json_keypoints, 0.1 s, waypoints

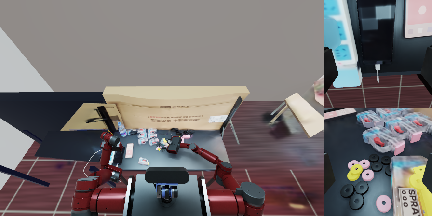R 482 8 70, 31 83 -46, 93 -37 -5, 78. L 377 427 124, 0 -1 -100, -2 -100 1, 78. Camera -90 5 1241, 65 2 -76, 2 -100 -2
{"right": {"points": [444.8, -91.3, 125.4, 436.6, 26.4, 72.0, 527.2, -10.0, 67.4]}, "left": {"points": [376.9, 429.1, 244.4, 375.9, 378.5, 125.1, 377.8, 476.3, 123.7]}}

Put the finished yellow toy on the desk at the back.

{"right": {"points": [480.9, -107.7, 136.6, 478.0, 4.4, 71.6, 567.0, -36.0, 71.5]}}
